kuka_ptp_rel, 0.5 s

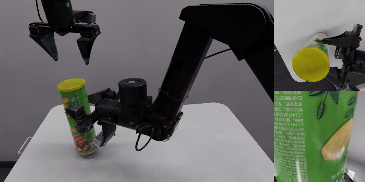R joints 57 130 57 69 -3 175, 304 171 161, 51 86 -8, -86 51 -6, 65. L joints -23 94 96 -80 -2 -2, 310 178 288, 17 -6 -98, -36 -93 0, 88. Camera -227 28 447, 91 -2 -42, -3 -100 0

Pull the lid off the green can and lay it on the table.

R: PTP_REL {A1 0.67, A2 0.99, A3 0.52, A4 1.14, A5 1.29, A6 0.59}
R: GRIP(25.0)
L: PTP_REL {A1 -0.17, A2 1.67, A3 2.01, A4 -1.43, A5 0.15, A6 0.01}
